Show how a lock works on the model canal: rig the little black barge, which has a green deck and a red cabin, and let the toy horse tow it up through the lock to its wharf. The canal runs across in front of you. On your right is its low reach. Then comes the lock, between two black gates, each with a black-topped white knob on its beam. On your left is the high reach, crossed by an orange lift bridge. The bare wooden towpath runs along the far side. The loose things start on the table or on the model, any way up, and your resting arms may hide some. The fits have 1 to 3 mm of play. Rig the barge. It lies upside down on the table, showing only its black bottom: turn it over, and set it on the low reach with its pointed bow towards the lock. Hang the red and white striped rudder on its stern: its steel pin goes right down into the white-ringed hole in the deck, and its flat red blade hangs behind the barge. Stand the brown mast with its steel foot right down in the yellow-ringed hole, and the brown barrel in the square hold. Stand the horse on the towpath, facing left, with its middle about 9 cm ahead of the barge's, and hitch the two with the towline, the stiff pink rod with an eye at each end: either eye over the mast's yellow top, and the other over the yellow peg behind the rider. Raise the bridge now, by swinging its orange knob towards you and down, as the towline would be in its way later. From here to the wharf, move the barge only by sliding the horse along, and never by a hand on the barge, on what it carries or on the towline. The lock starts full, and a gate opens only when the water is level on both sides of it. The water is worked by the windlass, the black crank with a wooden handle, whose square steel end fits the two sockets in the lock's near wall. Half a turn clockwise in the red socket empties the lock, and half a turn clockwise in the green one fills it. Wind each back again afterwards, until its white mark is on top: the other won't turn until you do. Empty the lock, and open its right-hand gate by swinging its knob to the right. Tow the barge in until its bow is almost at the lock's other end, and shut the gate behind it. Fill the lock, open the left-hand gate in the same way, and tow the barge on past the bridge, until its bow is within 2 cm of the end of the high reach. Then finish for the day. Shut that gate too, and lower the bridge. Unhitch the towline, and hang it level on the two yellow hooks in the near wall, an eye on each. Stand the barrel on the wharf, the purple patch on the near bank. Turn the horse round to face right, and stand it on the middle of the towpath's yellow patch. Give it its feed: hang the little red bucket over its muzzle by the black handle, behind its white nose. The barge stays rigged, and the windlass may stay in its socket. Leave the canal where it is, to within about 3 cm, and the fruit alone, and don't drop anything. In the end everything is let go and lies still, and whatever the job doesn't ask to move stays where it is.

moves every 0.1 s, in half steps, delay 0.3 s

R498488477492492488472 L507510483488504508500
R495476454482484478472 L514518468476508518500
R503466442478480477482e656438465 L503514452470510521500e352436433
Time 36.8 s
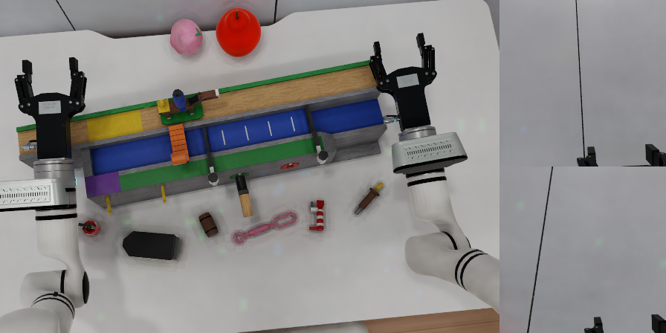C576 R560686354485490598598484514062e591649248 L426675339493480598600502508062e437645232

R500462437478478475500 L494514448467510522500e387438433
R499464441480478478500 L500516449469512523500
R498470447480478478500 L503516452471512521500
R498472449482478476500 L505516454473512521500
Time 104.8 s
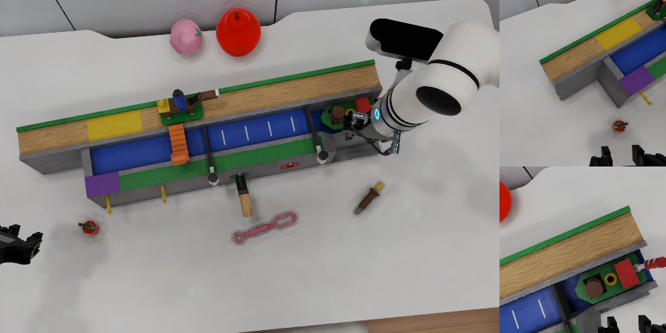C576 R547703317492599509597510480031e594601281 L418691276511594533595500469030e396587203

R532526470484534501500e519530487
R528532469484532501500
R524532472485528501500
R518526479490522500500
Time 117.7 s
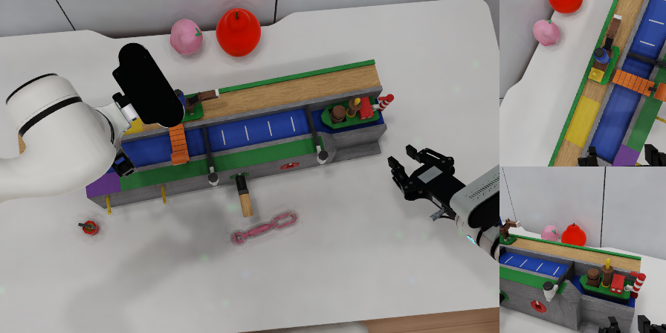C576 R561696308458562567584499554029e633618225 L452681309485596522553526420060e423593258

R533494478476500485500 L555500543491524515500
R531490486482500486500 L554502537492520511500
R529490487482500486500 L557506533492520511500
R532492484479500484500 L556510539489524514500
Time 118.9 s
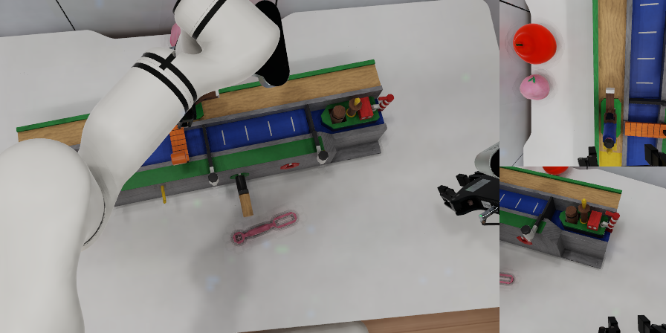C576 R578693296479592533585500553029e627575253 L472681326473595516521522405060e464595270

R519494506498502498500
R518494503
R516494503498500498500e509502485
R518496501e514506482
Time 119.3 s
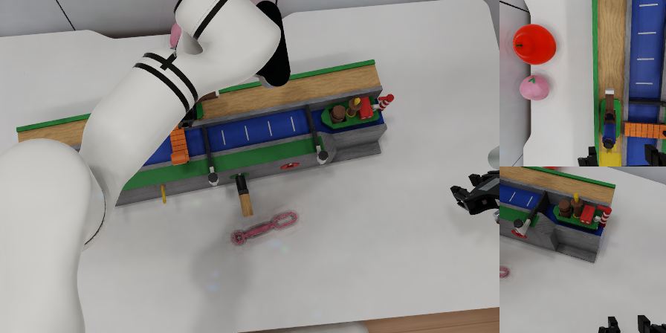C576 R583692296481593531585500552029e627573251 L472681326474595516520522405060e464595270

R518498501496506499500
R512498502
R505496507e505504495
Re507506493
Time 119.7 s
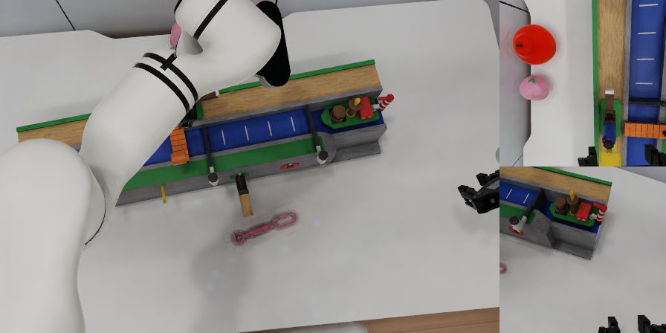C576 R586691295481594529585501552029e628572249 L472681326474595516520522405060e464595270

R504502499
hold
hold
hold
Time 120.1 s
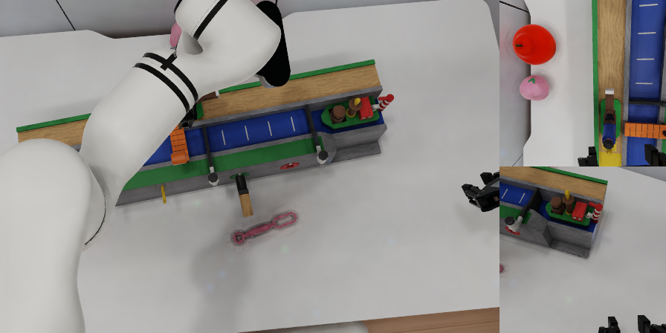C576 R586691296482594529586500552029e628572249 L472681326474595516520522405060e464595270

L500514500
L500528500
L498526500
L496522499500502502500
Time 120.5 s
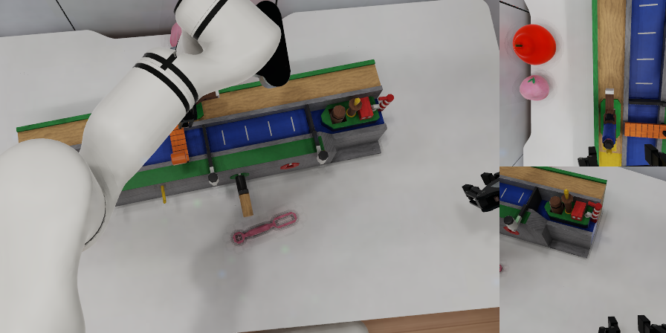C576 R586691296482594530586500552029e628572249 L472682327474595516520522405060e464595270

L496520499
L496520497
L498518500
L498512500
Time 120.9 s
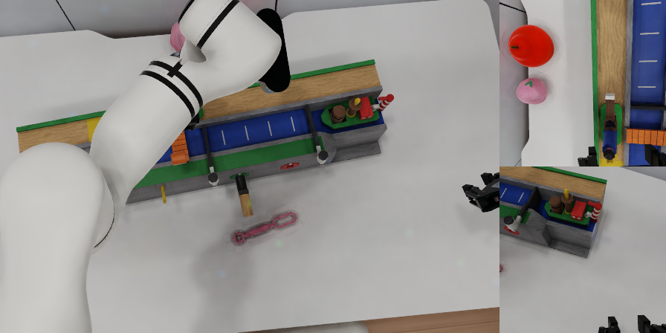C576 R586691296482594529586500552029e628572249 L473687327473595517519522404060e466598270

L498512500
L496514499
L496516499
L496510499500500500460
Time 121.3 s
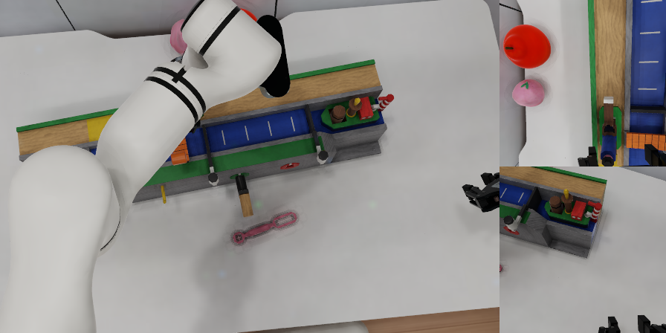C576 R586691296482594529586500552029e628572249 L473689327474595517519522404060e466600270

L496504499500500500460
L496502499500500500460
L496500499500500502471
L496500499500498502484
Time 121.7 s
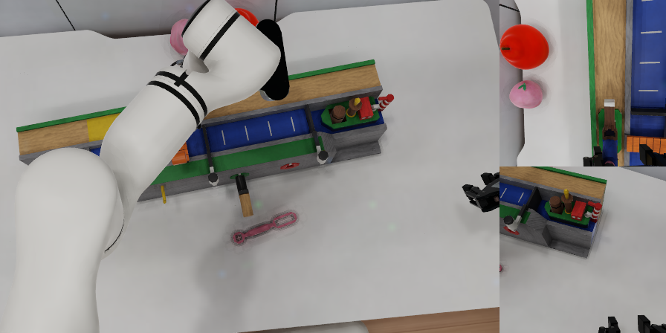C576 R586691296482594529586500552029e628572249 L473691327474595517519522404029e467601269

L498500500500500500484
L498500500500500500484
hold
hold
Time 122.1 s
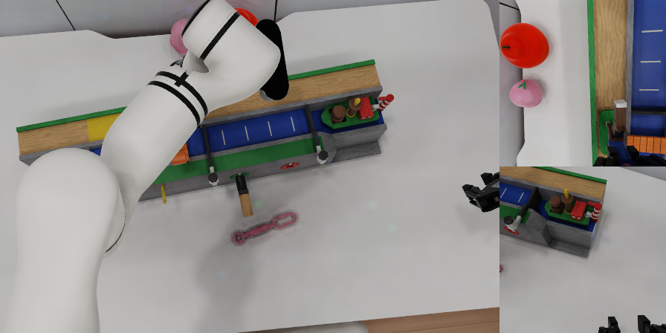C576 R586691296482594529586500552029e628572249 L473691327473595517518522404017e467601269

hold
hold
L502480500
L502460500
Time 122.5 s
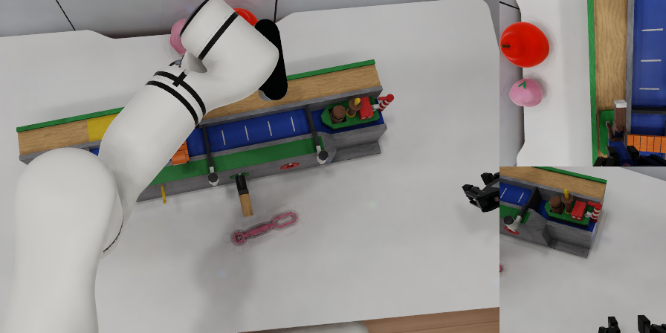C576 R586691296482594529586500552029e628572249 L472691327473595517519522404017e466600270

L501468504489542506490
L499488504477586514490
L500498500474594517490
L500498502474594517490
L502498502473596515490
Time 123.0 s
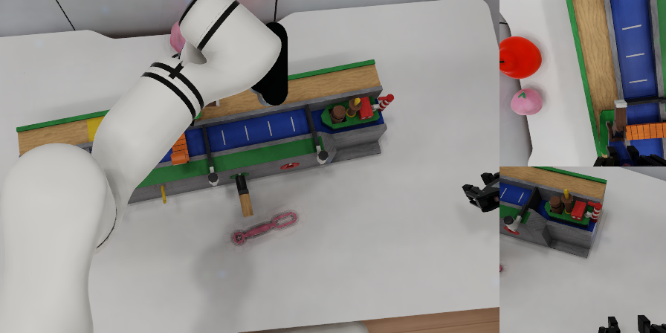C576 R586691296482594529586500552029e628572249 L472687326473595516495516401017e466598270

L500500500473594515490
L500498500474594517490
L502498500474596517490e506486501
L502500500473596515490e506486501
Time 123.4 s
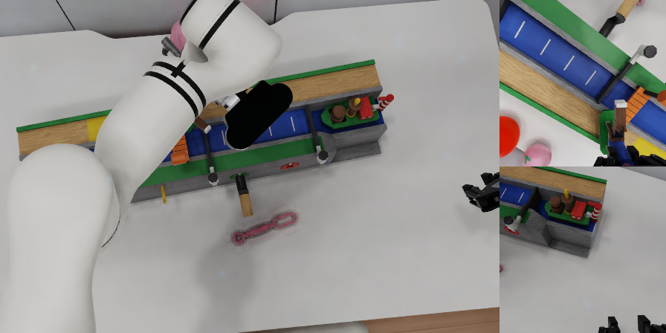C576 R586691296482594529586500552029e628572249 L472686327473595516423489438017e467597270

L505496505473594513490
L501496504475594515490
L502498502474594517490
L500498502474594517490
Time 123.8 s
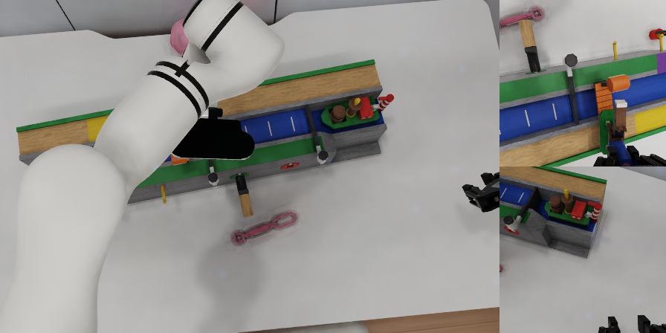C576 R586691296482594529586500552029e628572249 L472687326473595516405471510017e467596270

L500498502475596515490
L500498502473596515490
L495498505474594517490
L529500508489554502490
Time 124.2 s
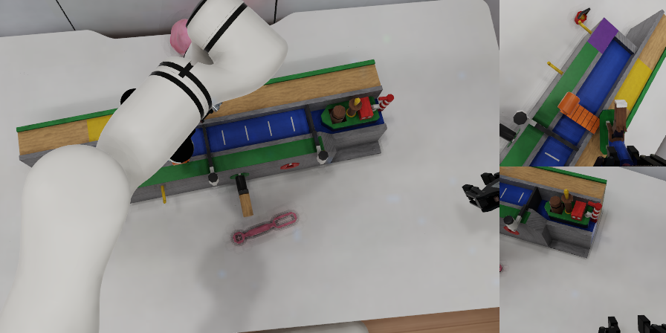C576 R586691296482594529586500552029e628572249 L473687326473595516443471577017e467596270

L560500514503514486490
L555498513505504485490
L555498511507504487490e504488501
L564498515507504483490
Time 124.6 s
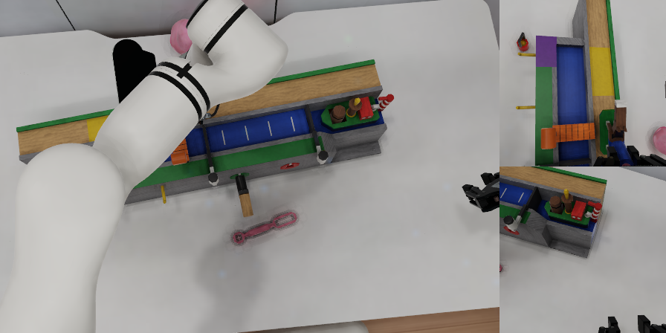C576 R586691296482594529586500552029e628572249 L478687328478596518481478596017e467595270

L557496513505504485490
L553498512505504487490
L564502515505504483490
L553502510505504487490
